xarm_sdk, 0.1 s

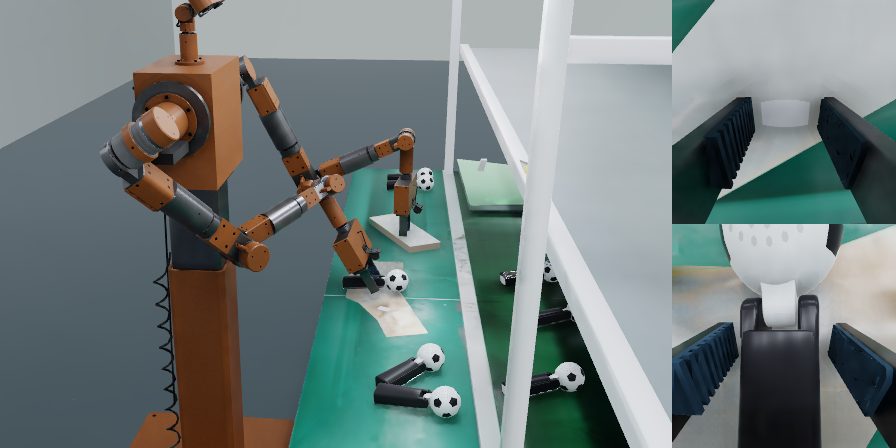R 424 115 25, 50 -3 -86, -6 -100 0, 60. L 492 491 36, 1 0 -100, -14 -99 0, 42. Camera 522 -1775 875, -10 93 -34, 99 11 0
right.set_servo_cartesian([424.2, 115.1, 24.6, -179.8, -30.3, -3.6])
right.set_gripper_position(578)
left.set_servo_cartesian([491.9, 491.4, 35.8, 179.8, -0.3, -7.9])
left.set_gripper_position(403)

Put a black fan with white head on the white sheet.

right.set_servo_cartesian([423.7, 113.6, 34.1, -180.0, -30.1, -3.6])
right.set_gripper_position(575)
left.set_servo_cartesian([491.2, 488.2, 44.5, 179.8, -0.2, -7.9])
left.set_gripper_position(399)
